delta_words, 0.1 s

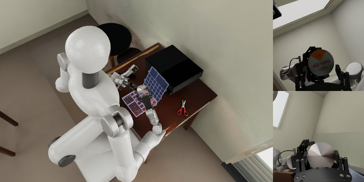R 38 1046 615, -37 -50 78, 92 -31 23, 66. L 12 1058 636, 69 -42 -59, -51 -86 2, 71. Camera 1284, 0 86 51, 100 0 0

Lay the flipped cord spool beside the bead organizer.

R right 0 close 15 L right 9 up 6 near 1 tipaway 0
